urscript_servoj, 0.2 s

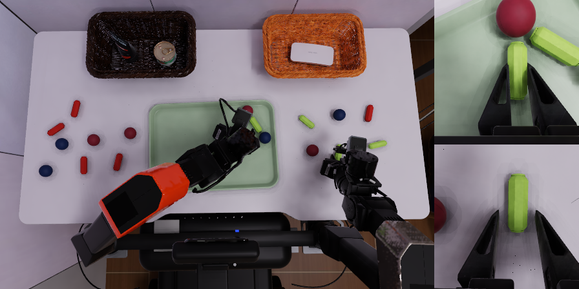R joints -2 80 -14 -10 -6 5, 228 -366 15, 56 -18 -81, -22 -97 7, 35. L joints -57 129 -81 -1 22 -24, 325 -79 21, 63 -32 -70, -45 -89 0, 17. Camera 145 -2 874, 15 -1 -99, -2 -100 0
servoj([-0.0430, 1.3898, -0.2507, -0.1665, -0.0987, 0.0829]) # right
rq_move(161) # right
servoj([-1.0003, 2.2559, -1.4201, -0.0131, 0.3880, -0.4110]) # left
rq_move(209) # left

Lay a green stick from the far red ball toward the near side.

servoj([-0.0416, 1.3919, -0.2553, -0.1655, -0.1012, 0.0810]) # right
rq_move(158) # right
servoj([-0.9988, 2.2552, -1.4130, -0.0173, 0.3883, -0.4120]) # left
rq_move(255) # left
